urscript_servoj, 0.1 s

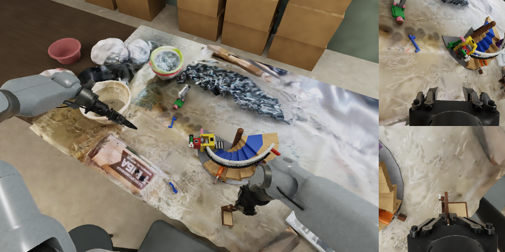R joints 66 53 -110 111 -132 21 51, 366 -111 122, -9 17 -98, -90 -43 1, 6. L joints 110 37 -28 -70 -111 23 70, 470 377 167, 18 -75 -64, -36 -65 66, 51. Camera 135 -39 949, 47 23 -85, 44 -90 0
servoj([1.1485, 0.9236, -1.9278, 1.9402, -2.3026, 0.3595, 0.8828]) # right
rq_move(238) # right
servoj([1.9172, 0.6486, -0.4906, -1.2207, -1.9392, 0.4096, 1.2146]) # left
rq_move(109) # left

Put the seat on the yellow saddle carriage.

servoj([1.1189, 0.8807, -1.8845, 1.9076, -2.1350, 0.4798, 0.8066]) # right
rq_move(255) # right
rq_move(105) # left
